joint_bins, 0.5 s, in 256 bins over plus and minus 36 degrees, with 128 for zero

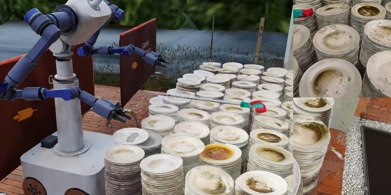R joints -82 66 106 -132 21 28 -6, 445 -438 806, 93 -1 -37, 9 -97 24, 82. L joints 72 92 -79 -124 24 29 -17, 383 433 858, 93 0 -36, 0 -100 -2, 82. Camera 995 -1688 1411, -32 88 -34, 94 34 0

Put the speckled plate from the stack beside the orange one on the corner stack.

158 126 86 164 131 105 184 255 128 128 128 128 128 128 128 254
